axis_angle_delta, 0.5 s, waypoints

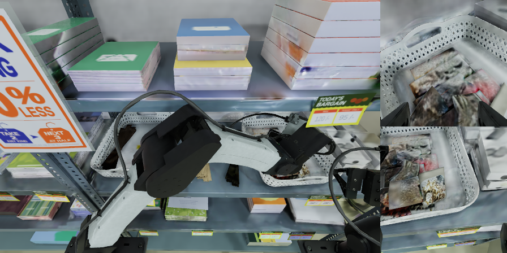R 134 -325 185, 81 -9 -58, -9 -100 2, 98. L 305 -215 136, 84 -35 -41, -44 -89 -14, 57. Camera -99 77 550, 75 2 -67, 2 -100 -2

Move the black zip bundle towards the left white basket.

right position: 0.0 0.0 0.0; rotation: -0.65 0.60 -0.47 0.1; gripper: 9.8
left position: -1.4 9.9 -0.8; rotation: -0.47 0.67 0.58 11.7; gripper: 5.7
